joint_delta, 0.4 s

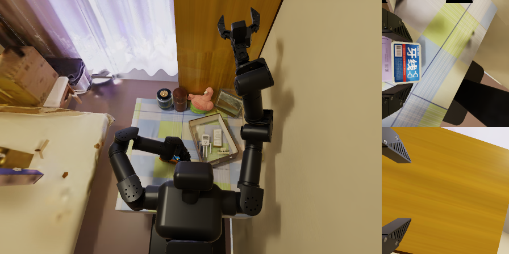R joints -104 -12 25 -73 -27 67 -8, 708 -151 893, 99 10 13, 6 -96 27, 108. L joints -85 35 -114 -123 16 21 -56, 186 6 87, -37 -22 -90, -52 85 0, 85. Camera -119 11 1429, 45 0 -89, 5 -100 2

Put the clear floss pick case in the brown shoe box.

L504507514491494506490460
